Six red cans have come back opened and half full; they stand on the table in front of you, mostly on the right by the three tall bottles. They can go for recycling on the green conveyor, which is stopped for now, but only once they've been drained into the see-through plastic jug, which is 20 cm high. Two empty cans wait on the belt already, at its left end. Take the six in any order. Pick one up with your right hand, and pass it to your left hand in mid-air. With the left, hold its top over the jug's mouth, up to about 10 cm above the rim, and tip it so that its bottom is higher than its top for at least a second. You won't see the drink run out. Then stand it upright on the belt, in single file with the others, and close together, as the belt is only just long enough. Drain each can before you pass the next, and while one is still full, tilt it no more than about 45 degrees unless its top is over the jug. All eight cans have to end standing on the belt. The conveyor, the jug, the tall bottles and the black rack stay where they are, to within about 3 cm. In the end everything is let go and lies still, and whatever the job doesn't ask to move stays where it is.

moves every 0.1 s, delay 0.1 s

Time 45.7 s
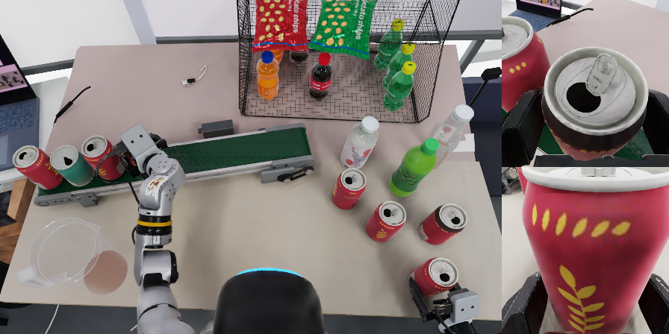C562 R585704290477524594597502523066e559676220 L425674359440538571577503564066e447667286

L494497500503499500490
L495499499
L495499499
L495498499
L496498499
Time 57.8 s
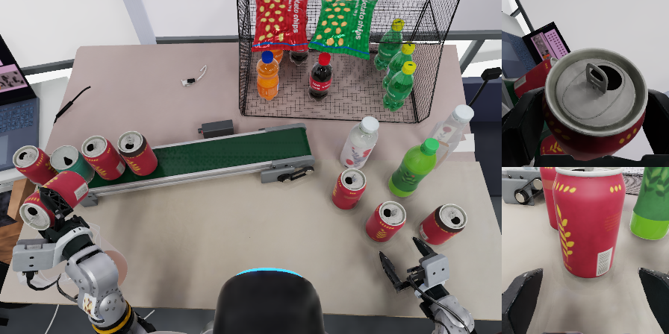C562 R572701305463523590593502537081e562677227 L399644310424500565532413538066e439682258

L501498496522489482490e520503525
L503497495522489483490e520501524
L507496495523491484490
L510496494524491484490
L511494492525492485490
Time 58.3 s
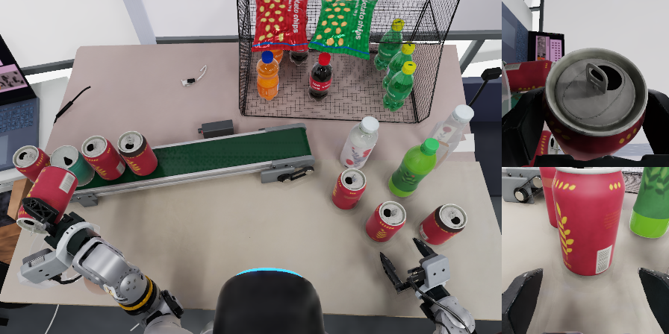C562 R572702305464524590593502537081e562677226 L398644307414506551499400509066e448683269

L512492491526493486490
L512491492524495489490
L511491494521496491490
L509491497514498495490
L508492499509499498490
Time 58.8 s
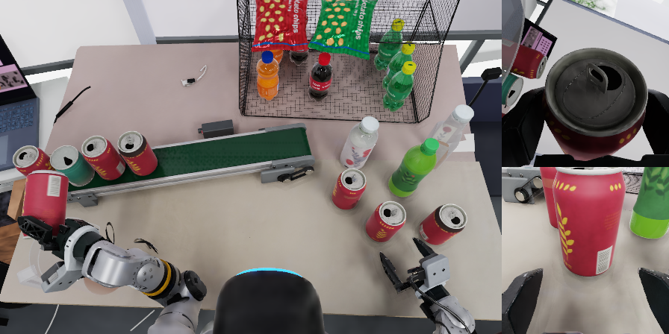C562 R572702305463524590593502537081e562677226 L401643301410511543474408470066e458681277

L506493502504501501490
L506493504501502503490
L506493505500502504490e504499502
L506492506500503504490e504499502
L506492506499503505490
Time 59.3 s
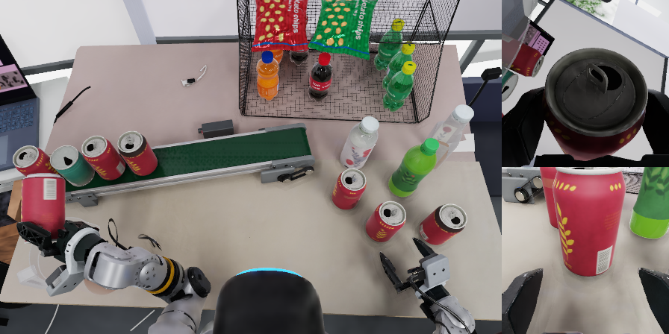C562 R572702305463524590593502537081e562677226 L402644301410511542472410465066e460680278

L504492505499502504490
L504495504499502503490
L502498502
hold
hold
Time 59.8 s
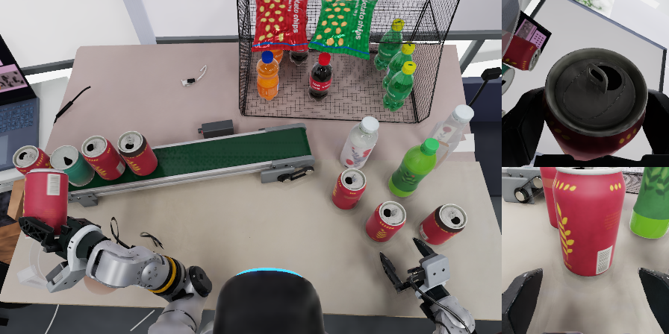C562 R572702305463524590593502537081e562677227 L403642302411508544475409467066e460680279

hold
R497500508 L501500504497501502490
R495499516500498500500 L503500508495502503490
R491502523499497500500 L507499518488506508490
R489505525499497500500 L510498526482508512490
R488509524 L516498536477511517490
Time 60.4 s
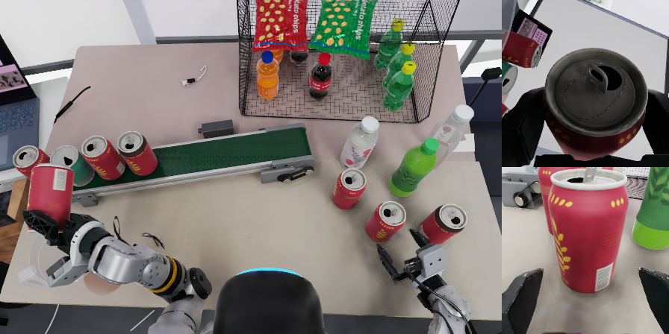C562 R570701310461523589592501539081e563678231 L404641305412507547480405475066e460680278

R488510523 L520498542475513518490
R490510520 L525499545474514519490
R491509517 L528499545474514520490
R492508512 L531502545475514520490
R493506509 L532503545475514520490
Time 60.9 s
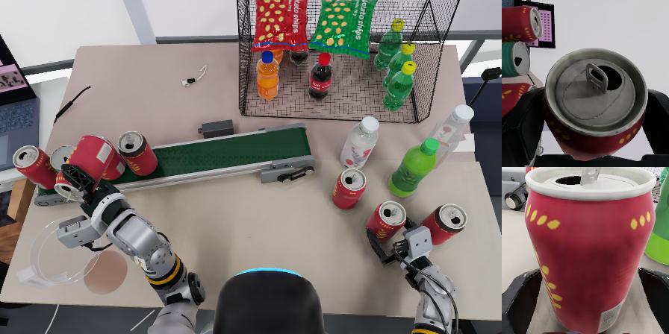C562 R566703319461524589592501540081e563680238 L414641323422503563507401513066e457680277

R495504505 L533504544475514519490
R496503503 L534503542476514519490
R497502502500500501469 L533506539475513519490e502488514
R497501502500499501469 L532509537475513519490e503487515
R497500502500499500481 L529511534475512519490
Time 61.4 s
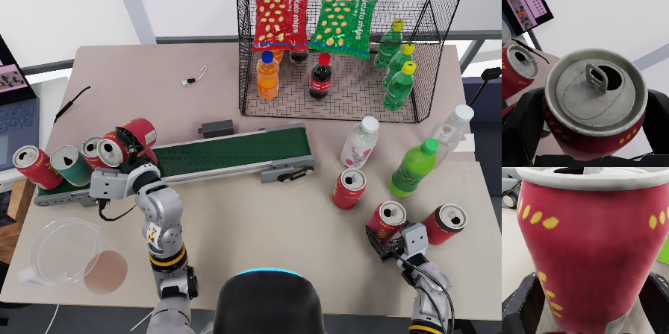C562 R566704321461525589592502540068e562681240 L430643341437507577542419541066e455677281

R498500502500500500485 L526513532475511520490
R498501501500500500485 L522515529475510520490
R498500501500499500485 L520518526475510519490
R498500501 L515521522475510519490
L511524520475509519490
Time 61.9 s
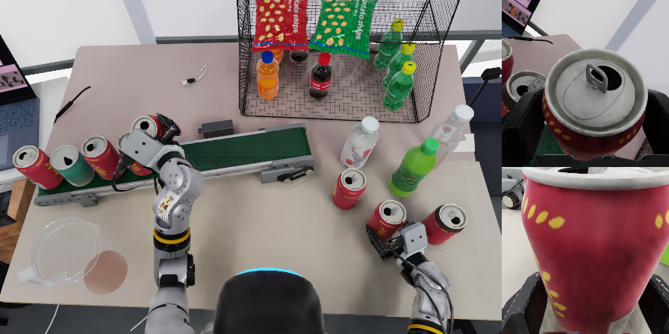C562 R565704321461525589592502540066e562681240 L441651354447519583572458556066e455671286

L505526517477509518490
L502527514479509516490
L499525510485508511490
L499521508489507507490
L498515506495505503490
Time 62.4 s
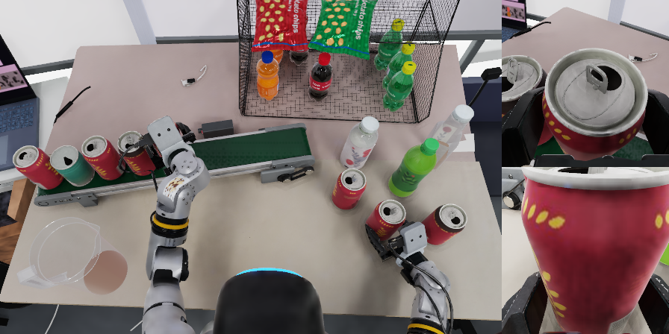C562 R565704321460525588591502540066e562681240 L444665361453534582586498550066e452667288

L496513503498504501490
L495508502
L495503502503501499490
L496498503504500499490
L495498502504500499490
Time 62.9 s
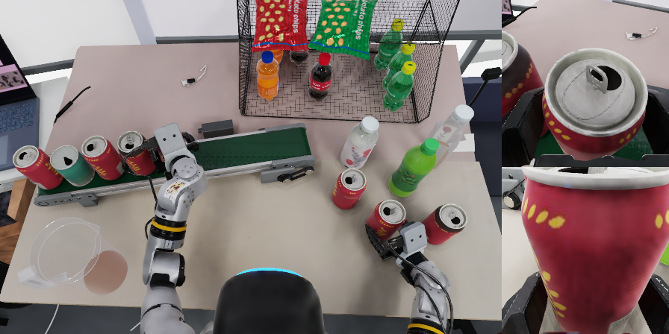C562 R565704321460524588591502540066e562681240 L445674361459538583590504543066e450669286

L496499501503500498490
L496500500
L497500500
L497499499
L497500499
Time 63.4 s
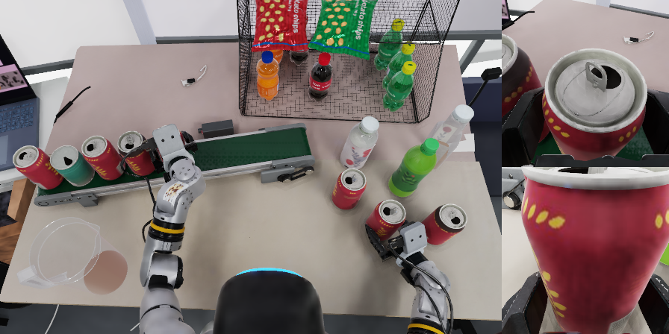C562 R565704321460525588591502541066e562681240 L444674362460536585591502541066e449669285

L497499499
L497499499
L498500499
hold
hold
hold
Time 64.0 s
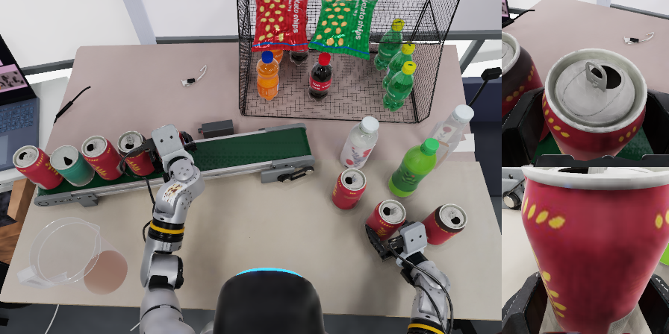C562 R565704321460525588591502541066e562681240 L444674362460536585591501542066e449670285

hold
R500497499500499500490 L500499500500500500514
R499493499500497500490 L500499500500500500507
R496486498500493500490
R492480497501491501490 L499496501
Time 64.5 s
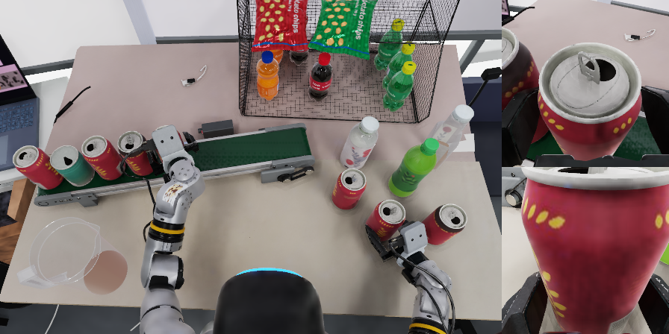C562 R565704321458526587590502543066e563680240 L444675362460537584591501542074e449670285

R483475495502487501490 L502494496
R474474493503484501490 L505492491
R461474492502481501490 L512488477
R452474491502479501490 L518486467501501500500
R445477491502478502490 L523487463504510500508
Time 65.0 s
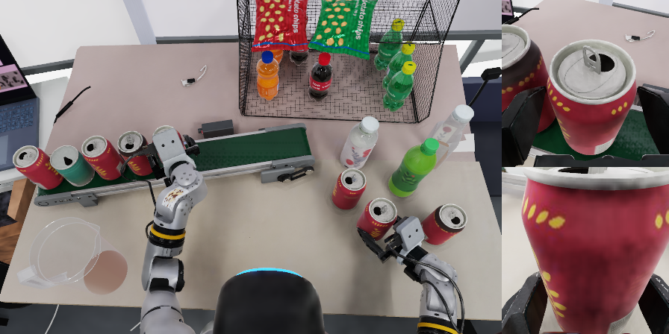C562 R553695318438527573577503564066e566677241 L447672355460536584590501543073e448673281

R443479492502478502490 L523490464507518501508
R442481496502479502490 L522495469508527502505
R441482497502479502490 L524496474508532502500
R441485497501481502490 L524496476506535502500
R441486497501482502490 L524496476505536501500
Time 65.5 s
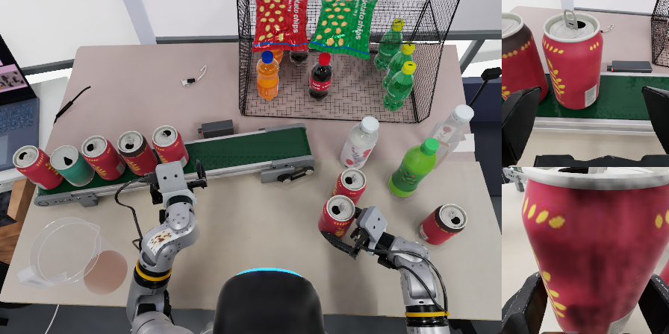C562 R528688316418525551553503585066e566676247 L454671341492529595600502508080e439677268

R440487497502482502490 L522493474503536502500
R440488496502482502490 L521491473502535502500
R441490496503483501490 L521487469500535502500
R442490496503484500490 L521486467499534502500
R444490495503485500490 L521483463497533502500
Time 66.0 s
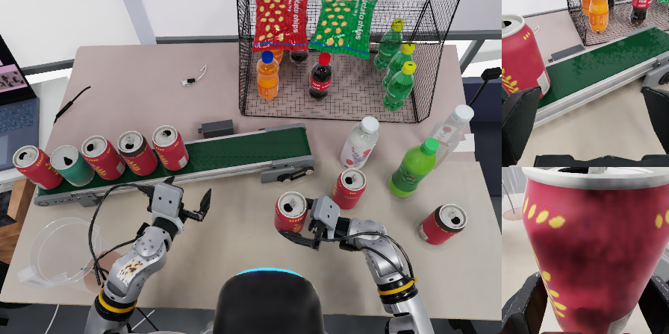C562 R506684316408523530532501595066e562678259 L462670329536530588592506461080e427671256

R448491495503486500490 L521482461497533502500
R455492496503488500490 L519482461496529502500
R460493497504490500490 L516484464496526503500
R468493498504492500490 L513487470496520502500
R472492498503494500490 L509490476496516502500
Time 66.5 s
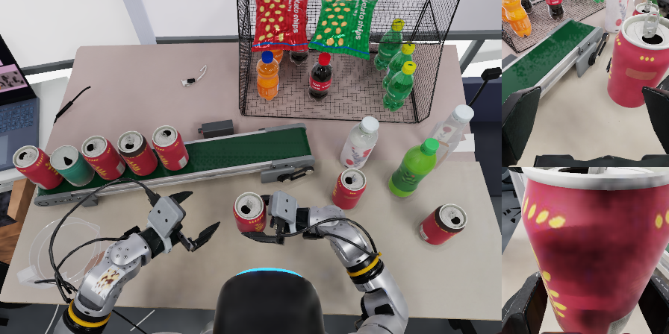C562 R486681315404524513513498599066e553678270 L471663313570536562565507424080e421662250

R481492499503496501490 L505493483497510500500
R485492499503497501490 L502495489497506500500
R491493501502498502490 L499498495
R493491501503498502490 L498500498
R495492501502499503490 L497500501
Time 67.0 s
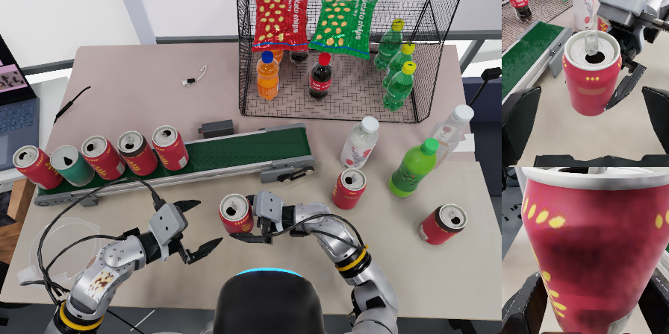C562 R481681314404526509508497600066e550678273 L474661307577539551553505415080e419658250

R495491500503499503490 L497500501
R495490501503499503490 L497500501
R496491501503499503490 L497500501
R497492501502499502490 L497500501
R498495501 L497500501
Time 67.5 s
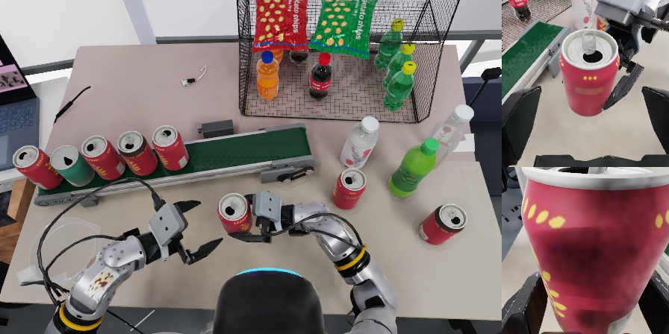C562 R480680314403525509508496600066e549678274 L474661307577539551553505415080e419658250

R499497500
hold
hold
hold
L510504507
L520507513
